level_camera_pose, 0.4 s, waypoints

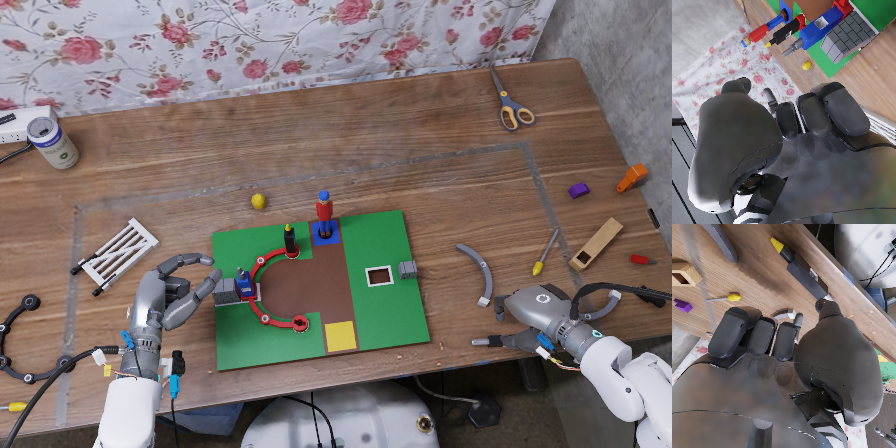R 313 976 278, 0 100 -1, 6 -1 -100, 26, tips -67 -147 225, -64 -182 227, -24 -140 128, -9 -151 127, 10 -155 115. L -203 817 334, 84 23 49, -54 45 71, 23, tips -65 156 207, -65 188 207, -31 151 116, -11 156 108, 6 158 101. Camera 1037, 0 89 45, 100 0 0
R578744320500600499506499400026t500500500i500500500m500500500r500500500l500500500 L449704333584523549446545571023t500500500i500500500m500500500r500500500l500500500

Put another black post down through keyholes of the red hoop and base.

R578748317500600501505501400029t500499500 L449704333584523549446545571024
